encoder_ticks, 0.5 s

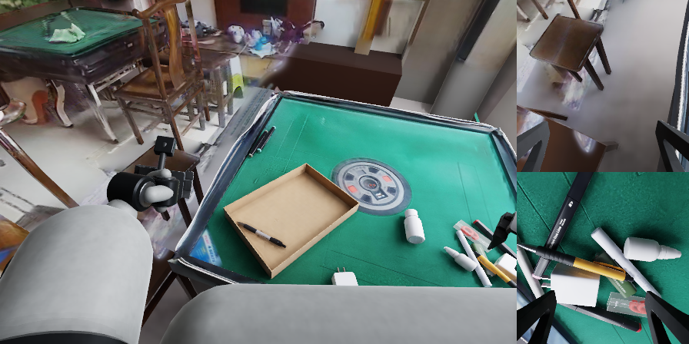R joints -64 79 -92 -80 -41 -37 -27, 315 -466 92, 1 -2 -100, 70 71 -1, 73. L joints 15 41 8 -131 39 55 19, 519 311 104, 74 14 -66, 1 -98 -20, 89. Torso joints 637. Base. Camera 59 57 605, 70 2 -72, 2 -100 -1
1316,2949,1005,1142,1582,1624,1739,73,2215,2512,2135,561,2487,2677,2266,89,637,0,0,2048

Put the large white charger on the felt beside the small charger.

1385,2948,1090,1234,1602,1584,1742,74,2215,2512,2135,561,2487,2677,2266,89,637,0,0,2048
